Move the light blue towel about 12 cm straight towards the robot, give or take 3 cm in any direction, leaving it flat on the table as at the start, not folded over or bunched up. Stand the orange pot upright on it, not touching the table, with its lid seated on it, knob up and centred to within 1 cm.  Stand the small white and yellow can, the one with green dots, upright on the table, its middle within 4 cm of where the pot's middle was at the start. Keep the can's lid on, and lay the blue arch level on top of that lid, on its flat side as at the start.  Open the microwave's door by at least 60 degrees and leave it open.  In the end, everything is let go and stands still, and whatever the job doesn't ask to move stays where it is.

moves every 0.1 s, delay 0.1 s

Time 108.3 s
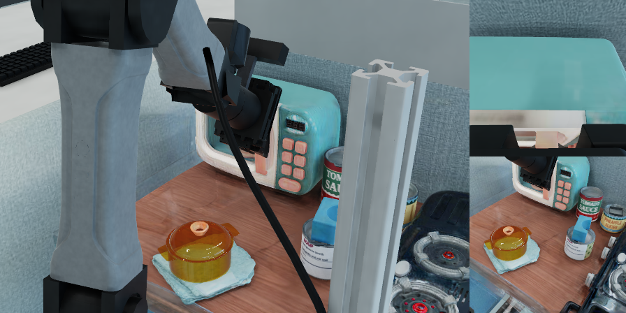C529 R513607451542558569586499448019

R499502498500501501495
R499502498500501501491
R499503498500501501495
R498502498500501501495
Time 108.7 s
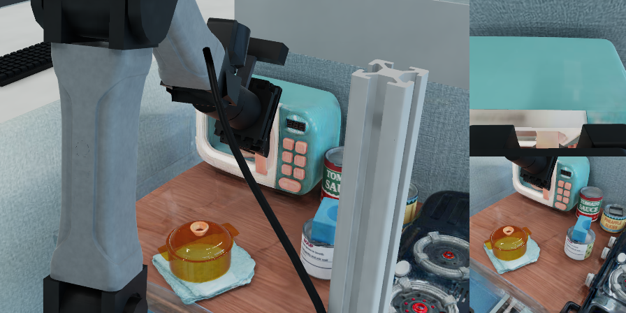C529 R513607451542558569586499448018

R497503495500504502495
R495503492500507502505
R493503486500514502500
R489503480499519501500
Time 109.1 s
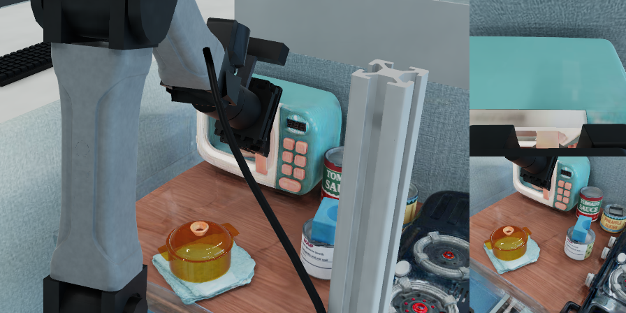C529 R513607451544558569584499446018

R484503474499524502500
R481503469499527503500
R478502467499529504500
R476502467500530503500
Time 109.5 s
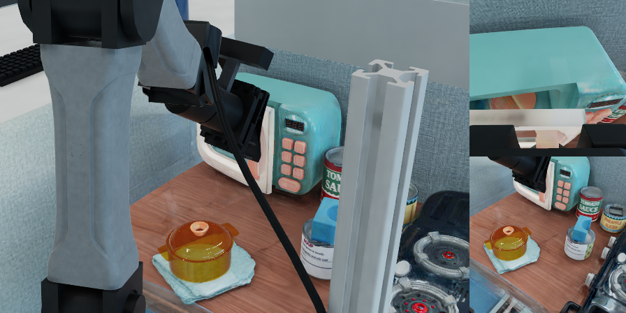C529 R509607448558557558572498431018

R474502469500531503500
R473501472499531503500
R475500476499530503500
R477500481500528502500
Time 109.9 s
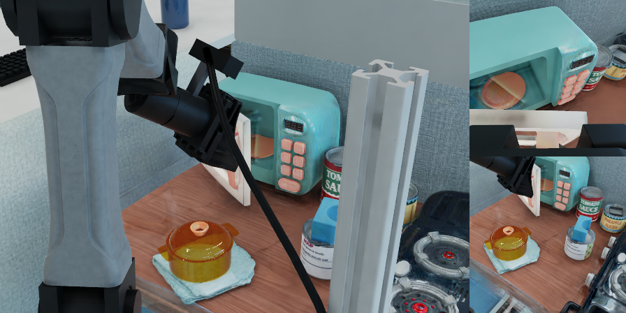C529 R500607441571558541551498414018

R481500485500524501500
R484500486500520501500
R490499488500515501500
R494499489500511501500
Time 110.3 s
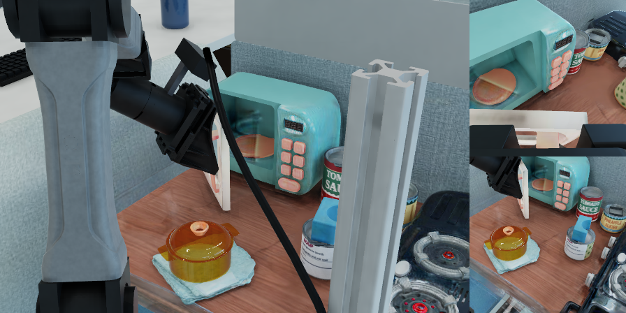C529 R494607440577558525532499405018

R498499491500508500519
R501498492500505500519
R502498494499503499513
R502496495498501498500
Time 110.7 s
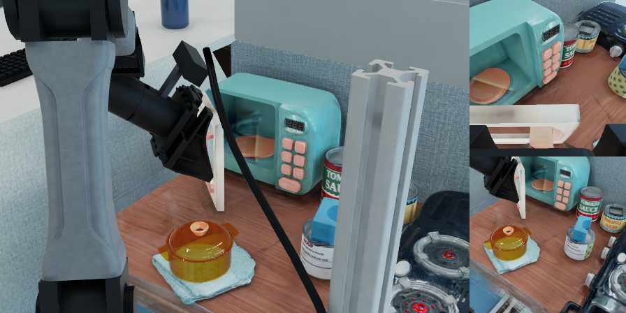C529 R492608438578559521525502403038

R502496495497500498500
R502496496497500498500
R502495498
R501495500499497498538
